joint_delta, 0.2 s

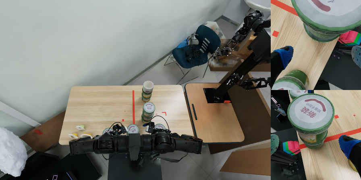R joints -15 78 -43 122 26 16 9, 135 -67 200, 24 83 -50, 96 -28 -1, 94. L joints -5 -70 66 130 -30 5 29, 134 71 147, 29 -53 -79, -89 -45 -2, 94. Camera -153 18 1322, 51 -3 -86, -3 -100 2

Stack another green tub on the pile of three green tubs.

R500500500500500500500501 L501528503531498545575501
